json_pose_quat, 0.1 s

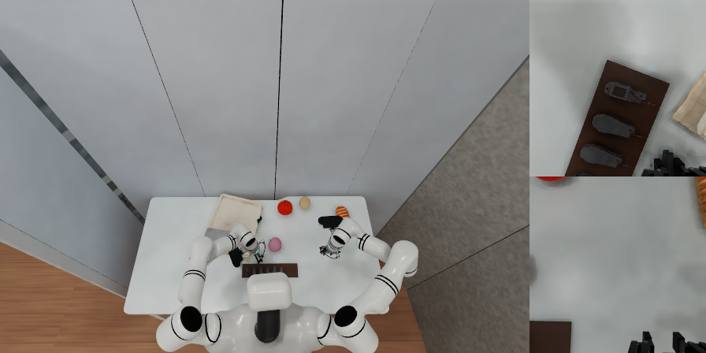R 338 -270 132, 10 0 -99, 1 -100 0, 28. L 357 45 12, 5 -13 -99, 92 39 0, 15. Camera -83 1 1403, 55 1 -84, 0 -100 -1
{"right": {"position": [0.338, -0.270, 0.132], "rotation": [0.000, 0.999, 0.005, 0.050], "gripper": 0.028}, "left": {"position": [0.357, 0.045, 0.012], "rotation": [0.058, 0.552, 0.831, -0.039], "gripper": 0.015}}

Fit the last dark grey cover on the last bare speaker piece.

{"left": {"position": [0.357, 0.046, 0.013], "rotation": [0.058, 0.552, 0.831, -0.038], "gripper": 0.000}}
